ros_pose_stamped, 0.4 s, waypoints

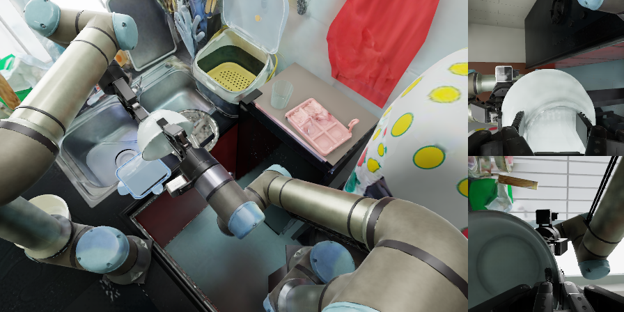R 259 141 441, 71 70 9, -6 -6 100, 8. L 300 210 395, -67 -66 -34, 24 24 -94, 62. Camera -107 -45 970, 48 2 -88, 6 -100 1
right_pose: {position: {x: 0.2595, y: 0.1409, z: 0.4407}, orientation: {x: 0.263, y: 0.623, z: 0.680, w: 0.284}}
right_gripper: {position: 0.0078}
left_pose: {position: {x: 0.3004, y: 0.2100, z: 0.3954}, orientation: {x: -0.317, y: -0.756, z: 0.528, w: 0.222}}
left_gripper: {position: 0.0623}

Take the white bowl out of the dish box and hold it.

right_pose: {position: {x: 0.2603, y: 0.1414, z: 0.4399}, orientation: {x: 0.263, y: 0.624, z: 0.679, w: 0.285}}
right_gripper: {position: 0.0000}
left_pose: {position: {x: 0.3006, y: 0.2107, z: 0.3984}, orientation: {x: -0.316, y: -0.755, z: 0.529, w: 0.222}}
left_gripper: {position: 0.0004}
